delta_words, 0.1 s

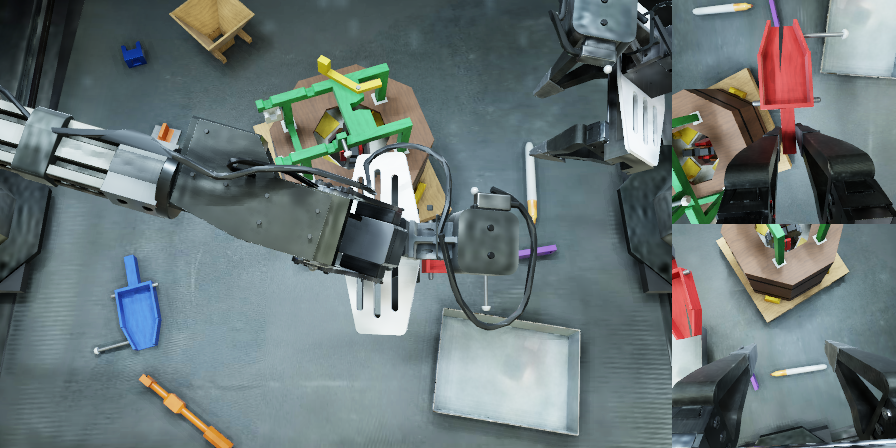R 204 516 289, -58 81 10, 17 0 99, 61. L 63 556 166, 37 91 20, -1 22 -98, 11. Camera 722, 0 94 33, 100 0 0

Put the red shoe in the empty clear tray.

R left 2 down 2 away 1 tipaway 0 open 1 L right 17 down 12 near 18 tipnear 3 cw 2 tipright 1 close 11
